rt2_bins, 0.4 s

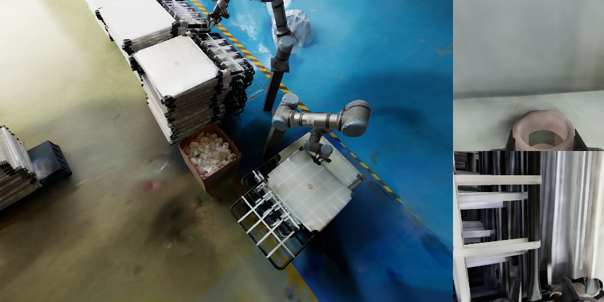R 619 -364 881, 52 24 -82, 63 54 56, 39. L -374 483 384, -32 -27 -91, 63 -78 1, 48. Camera 388 1268 1934, 2 -45 -89, -100 -7 2

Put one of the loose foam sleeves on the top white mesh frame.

0 128 128 128 128 128 128 143 131 130 135 128 128 128 86
